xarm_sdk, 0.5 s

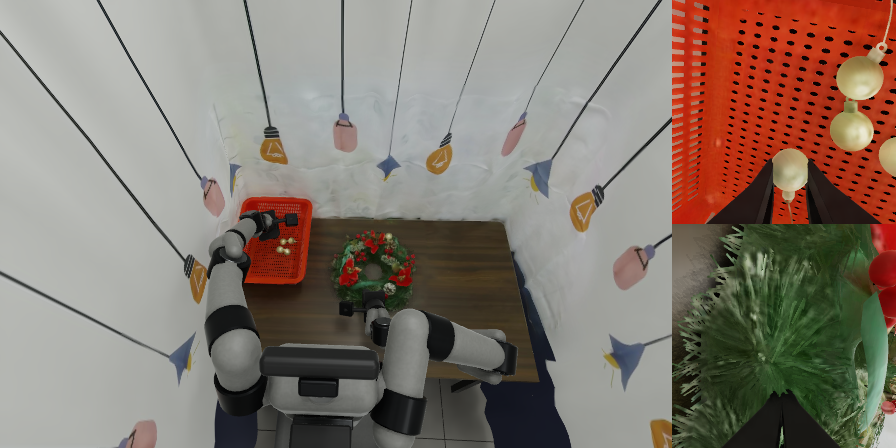R 328 -121 44, 67 11 -73, 73 4 68, 0. L 557 226 46, 23 -12 -96, -96 -20 -20, 19. Camera -106 -37 1244, 51 3 -86, 4 -100 -1
right.set_servo_cartesian([327.7, -120.5, 44.0, 137.3, -3.1, 95.8])
right.set_gripper_position(0)
left.set_servo_cartesian([557.0, 226.3, 46.2, -168.0, -9.5, -80.3])
left.set_gripper_position(176)

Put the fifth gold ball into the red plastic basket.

right.set_servo_cartesian([317.1, -121.5, 33.2, 139.4, -3.3, 95.7])
left.set_servo_cartesian([557.3, 222.6, 44.4, -168.1, -9.5, -81.5])
left.set_gripper_position(321)
